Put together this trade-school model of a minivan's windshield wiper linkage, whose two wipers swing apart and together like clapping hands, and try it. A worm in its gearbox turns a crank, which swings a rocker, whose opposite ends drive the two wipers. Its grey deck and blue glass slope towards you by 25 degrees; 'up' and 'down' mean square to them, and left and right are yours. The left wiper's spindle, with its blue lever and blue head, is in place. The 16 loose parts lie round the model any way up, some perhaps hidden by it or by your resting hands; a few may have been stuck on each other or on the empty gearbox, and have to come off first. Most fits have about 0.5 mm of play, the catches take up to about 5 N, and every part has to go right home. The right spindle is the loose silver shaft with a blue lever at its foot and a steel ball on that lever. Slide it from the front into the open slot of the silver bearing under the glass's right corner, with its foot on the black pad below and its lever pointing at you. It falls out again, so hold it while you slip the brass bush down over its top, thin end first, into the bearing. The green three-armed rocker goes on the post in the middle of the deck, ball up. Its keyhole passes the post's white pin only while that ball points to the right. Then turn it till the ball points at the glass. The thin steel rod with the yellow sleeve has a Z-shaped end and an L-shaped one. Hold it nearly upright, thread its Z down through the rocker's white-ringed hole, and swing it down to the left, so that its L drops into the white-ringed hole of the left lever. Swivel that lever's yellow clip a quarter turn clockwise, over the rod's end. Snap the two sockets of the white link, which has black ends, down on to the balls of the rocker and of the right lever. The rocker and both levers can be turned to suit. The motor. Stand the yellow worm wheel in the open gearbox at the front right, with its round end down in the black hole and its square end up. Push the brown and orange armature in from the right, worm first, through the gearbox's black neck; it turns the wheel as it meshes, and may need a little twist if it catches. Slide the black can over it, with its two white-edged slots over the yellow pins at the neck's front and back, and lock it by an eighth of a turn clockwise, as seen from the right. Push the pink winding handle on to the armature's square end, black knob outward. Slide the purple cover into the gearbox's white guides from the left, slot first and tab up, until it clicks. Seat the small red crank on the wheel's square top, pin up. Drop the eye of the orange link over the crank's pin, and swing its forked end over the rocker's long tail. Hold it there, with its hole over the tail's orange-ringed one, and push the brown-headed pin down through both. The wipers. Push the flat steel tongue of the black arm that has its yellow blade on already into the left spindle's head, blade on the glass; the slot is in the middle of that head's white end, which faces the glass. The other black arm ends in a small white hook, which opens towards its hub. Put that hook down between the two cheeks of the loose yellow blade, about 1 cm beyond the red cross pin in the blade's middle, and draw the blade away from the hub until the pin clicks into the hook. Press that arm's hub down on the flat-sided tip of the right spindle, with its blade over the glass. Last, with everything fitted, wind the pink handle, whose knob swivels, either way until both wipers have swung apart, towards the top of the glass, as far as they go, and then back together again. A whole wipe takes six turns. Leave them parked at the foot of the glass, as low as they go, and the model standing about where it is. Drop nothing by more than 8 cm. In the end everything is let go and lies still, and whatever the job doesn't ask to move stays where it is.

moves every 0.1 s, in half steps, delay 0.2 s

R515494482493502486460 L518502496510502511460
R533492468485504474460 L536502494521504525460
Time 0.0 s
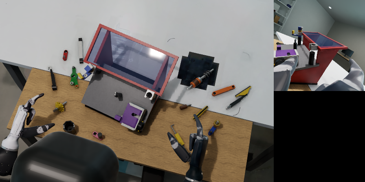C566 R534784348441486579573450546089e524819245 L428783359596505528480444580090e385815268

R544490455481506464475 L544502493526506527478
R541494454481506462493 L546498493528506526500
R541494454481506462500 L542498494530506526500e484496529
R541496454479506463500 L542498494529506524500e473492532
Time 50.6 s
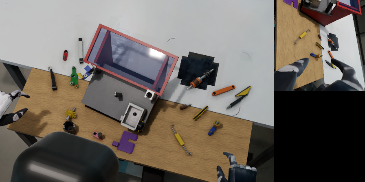C566 R562775318474561575527431567041e555805223 L413775363564568534518443580034e374811287

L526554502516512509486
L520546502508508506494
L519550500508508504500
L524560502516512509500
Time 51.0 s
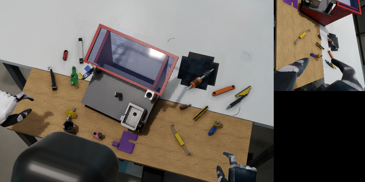C566 R562775318474561575527431567041e555805223 L417779363564568536525438574026e378813285

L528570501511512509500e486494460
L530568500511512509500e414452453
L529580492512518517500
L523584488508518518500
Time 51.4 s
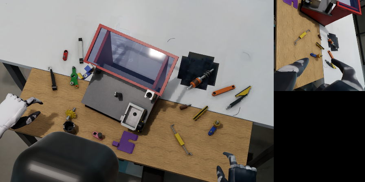C566 R562775318474561575527431567041e555805223 L421788364564565541532430564026e380814280

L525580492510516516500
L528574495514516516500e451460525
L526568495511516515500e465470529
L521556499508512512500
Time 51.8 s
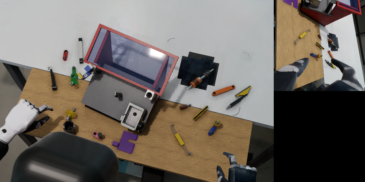C566 R562775318474561575527431567041e555805223 L427802363561567542544427551026e365805278

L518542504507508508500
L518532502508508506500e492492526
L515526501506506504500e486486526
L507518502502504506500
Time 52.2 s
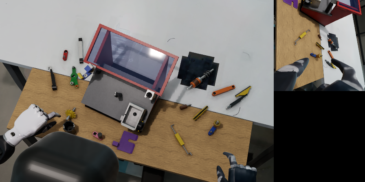C566 R562775318474561575527431567041e555805223 L431813363560568542553427543026e362802282

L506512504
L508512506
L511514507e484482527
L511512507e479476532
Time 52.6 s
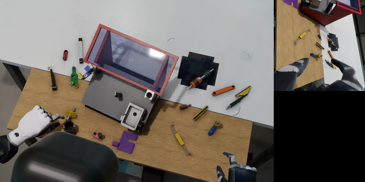C566 R562775318474561575527431567041e555805223 L432816363560569541555428541026e360801286

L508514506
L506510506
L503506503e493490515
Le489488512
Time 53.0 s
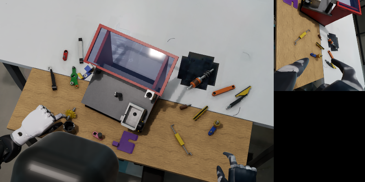C566 R562775318474561575527431567041e555805223 L434818364560569541556428541026e359798290

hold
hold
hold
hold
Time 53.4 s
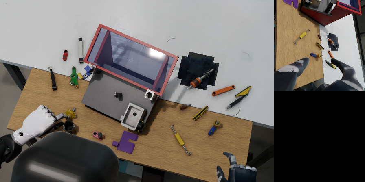C566 R562775318474561575527431567041e555805223 L435819364559569541556428541026e358798291

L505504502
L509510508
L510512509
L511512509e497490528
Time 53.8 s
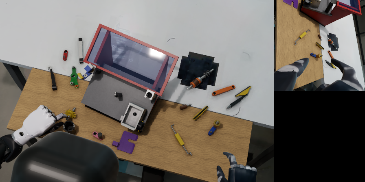C566 R562775318474561575527431567041e555805223 L435819365559569541556428541026e358797292

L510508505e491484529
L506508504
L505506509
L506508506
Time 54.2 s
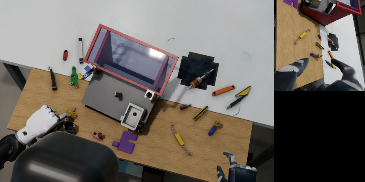C566 R562775318474561575527431567041e555805223 L437821366560569541556428540026e358797295

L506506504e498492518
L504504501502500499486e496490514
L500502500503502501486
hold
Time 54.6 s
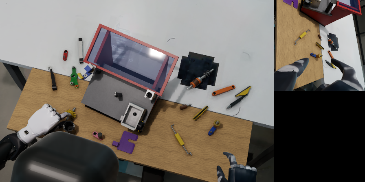C566 R562775318474561575527431567041e555805223 L438822367560569542555427540021e359796297

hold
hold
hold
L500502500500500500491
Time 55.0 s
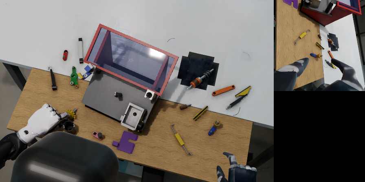C566 R562775318474561575527431567041e555805223 L438822367560568542556427540010e358796299

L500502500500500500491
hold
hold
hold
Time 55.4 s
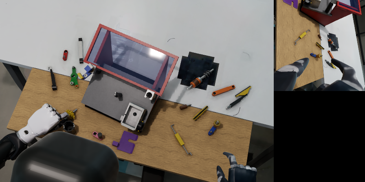C566 R562775318474561575527431567041e555805223 L438822367560568542556427540006e358795299

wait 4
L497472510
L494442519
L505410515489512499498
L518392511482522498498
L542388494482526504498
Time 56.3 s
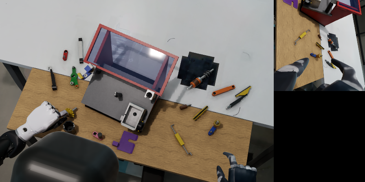C566 R562775318474561575527431567041e555805223 L437815369560571536556430543006e355791302

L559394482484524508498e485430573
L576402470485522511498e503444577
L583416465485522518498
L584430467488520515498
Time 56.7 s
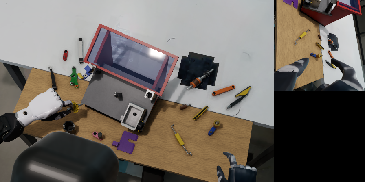C566 R562775318474561575527431567041e555805223 L445799367561577517565439545006e353781312

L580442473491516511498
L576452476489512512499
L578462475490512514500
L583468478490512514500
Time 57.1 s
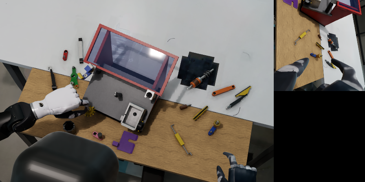C566 R562775318474561575527431567041e555805223 L459790361551586501576454545000e359777327

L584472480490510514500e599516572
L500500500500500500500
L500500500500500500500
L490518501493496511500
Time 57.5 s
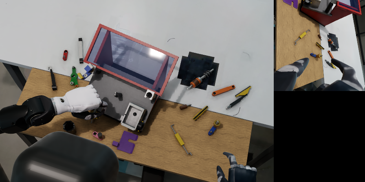C566 R562775318474561575527431567041e555805223 L472787358542590492583465544000e372778339

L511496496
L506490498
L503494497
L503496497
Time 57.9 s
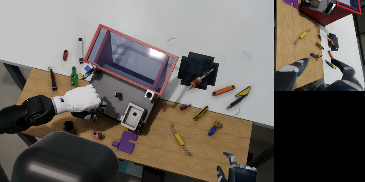C566 R562775318474561575527431567041e555805223 L471789359539592491583469546000e372779339

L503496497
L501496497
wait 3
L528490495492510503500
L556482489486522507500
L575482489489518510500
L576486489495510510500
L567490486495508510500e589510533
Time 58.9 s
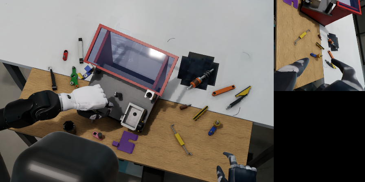C566 R562775318474561575527431567041e555805223 L479787357534592481588476540000e381778345

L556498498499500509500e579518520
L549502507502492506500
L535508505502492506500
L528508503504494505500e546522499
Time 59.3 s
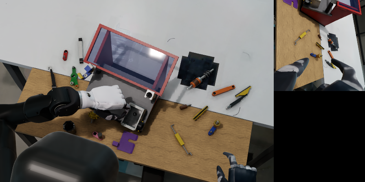C566 R562775318474561575527431567041e555805223 L489786356528593479590482539000e394779350

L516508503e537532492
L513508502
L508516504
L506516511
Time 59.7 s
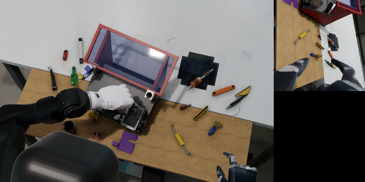C566 R562775318474561575527431567041e555805223 L494786356527595482589483542000e402781351

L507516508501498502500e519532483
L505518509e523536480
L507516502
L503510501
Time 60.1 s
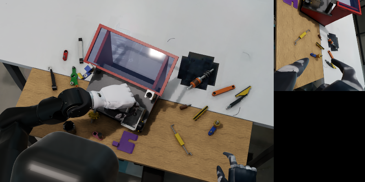C566 R562775318474561575527431567041e555805223 L495789358526595483589483542000e404785349

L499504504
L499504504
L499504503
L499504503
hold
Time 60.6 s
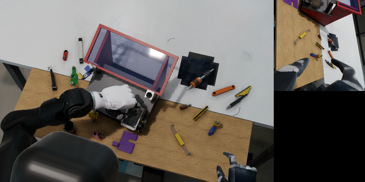C566 R562775318474561575527431567041e555805223 L495790358526595482589484543000e406787348

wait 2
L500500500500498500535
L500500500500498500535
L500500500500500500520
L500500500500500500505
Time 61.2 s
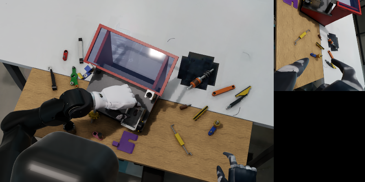C566 R562775318474561575527431567041e555805223 L495790358526595482589484543019e406787348

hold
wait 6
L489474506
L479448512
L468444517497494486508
